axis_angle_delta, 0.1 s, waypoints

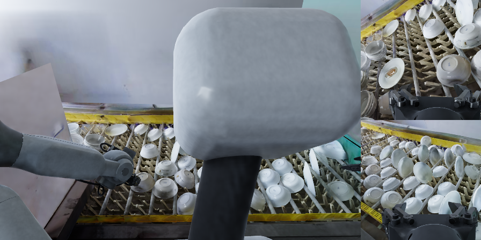R 412 -577 264, 71 38 -59, 48 -88 1, 89. L 537 229 140, 73 10 -67, -26 -87 -42, 88. Camera -171 43 727, 90 -5 -43, -5 -100 0

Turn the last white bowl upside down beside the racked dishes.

done
